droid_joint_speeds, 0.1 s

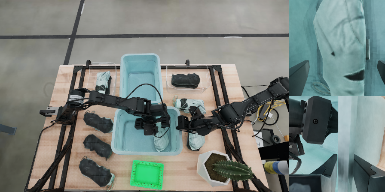R joints 25 70 51 -32 17 109, -88 -149 174, 3 68 -73, -2 -73 -68, 16. L joints -1 127 99 -39 15 88, -63 -51 69, -27 -39 -88, 1 92 -40, 80. Camera -260 7 934, 41 1 -91, 0 -100 -1

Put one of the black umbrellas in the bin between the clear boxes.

[0.00, 0.00, 0.00, 0.00, 0.00, 0.00, 1.00, -0.04, -0.19, -0.08, -0.06, -0.04, -0.11, 0.00]
